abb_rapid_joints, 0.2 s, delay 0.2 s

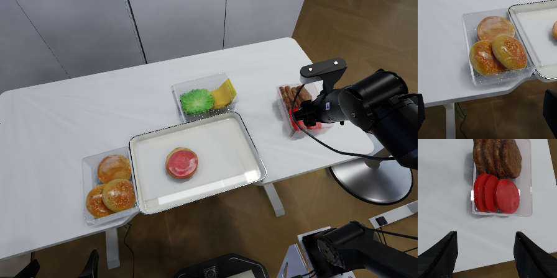R joints 8 64 -61 -19 64 15, 272 -314 210, 49 -25 -83, -11 -97 23, 49. L joints -2 0 -28 -4 68 2, 94 266 159, 81 -6 -59, -9 -100 -2, 100. Camera 11 12 639, 50 -12 -86, -24 -97 0
T_ROB_R: MoveAbsJ [7.9,63.9,-61.0,-18.9,63.8,15.1], vmax, fine, tool0;
T_ROB_R: g_MoveTo 49.2;
T_ROB_L: MoveAbsJ [-1.8,0.2,-28.3,-4.5,68.2,1.5], vmax, fine, tool0;
T_ROB_L: g_MoveTo 99.8;

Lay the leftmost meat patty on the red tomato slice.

T_ROB_R: MoveAbsJ [9.9,77.7,-68.4,-24.8,62.4,19.2], vmax, fine, tool0;
T_ROB_R: g_MoveTo 36.8;
